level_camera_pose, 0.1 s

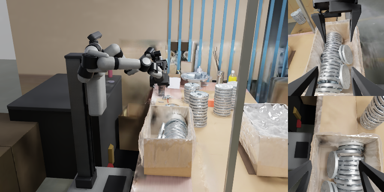R 100 496 1531, 12 75 64, 99 -9 -8, 69. L 105 445 1653, 0 42 -91, -98 18 9, 48. Camera 889, 0 34 94, 100 0 0
R525624633512575564599491492069 L526611663500542409402518509048

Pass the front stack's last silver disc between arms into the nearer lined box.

R523615632520570569598483489070 L526611663500542409402518509050
